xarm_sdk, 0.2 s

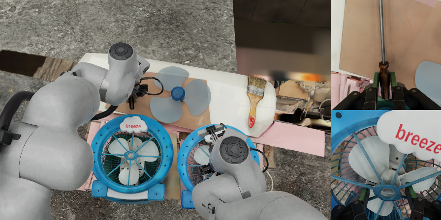R 376 -147 147, 14 -2 -99, 46 -89 8, 63. L 610 189 93, 3 2 -100, 23 -97 -1, 19. Camera 78 -7 1261, 39 5 -92, 12 -99 0
right.set_servo_cartesian([376.0, -146.9, 146.9, 175.3, -6.3, 27.9])
right.set_gripper_position(622)
left.set_servo_cartesian([610.3, 189.4, 92.8, -179.5, -1.8, 13.4])
left.set_gripper_position(188)

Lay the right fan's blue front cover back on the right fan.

right.set_gripper_position(229)
left.set_servo_cartesian([616.9, 188.7, 75.6, -179.8, -2.4, 13.5])
left.set_gripper_position(3)
